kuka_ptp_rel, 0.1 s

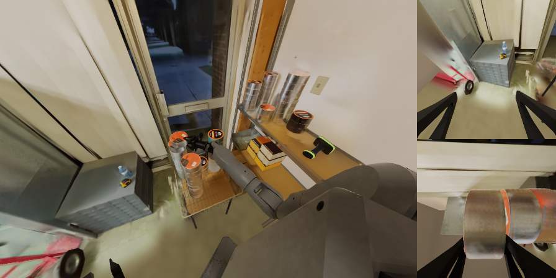R joints -5 -15 -12 82 -104 -35 -1, 696 -369 10, 94 35 0, 0 0 -100, 52. L joints -30 15 0 -133 -4 35 0, 444 249 37, 93 0 -38, -11 -95 -28, 89. Torso joints -135. Base. Head -51 43. Camera 180 -6 601, 47 -56 -68, -77 -63 -1

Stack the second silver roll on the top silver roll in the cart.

R: PTP_REL {A1 0.06, A2 -0.42, A3 0.75, A4 -0.55, A5 -0.07, A6 0.64, A7 0.79}
R: GRIP(11.0)
L: GRIP(89.3)
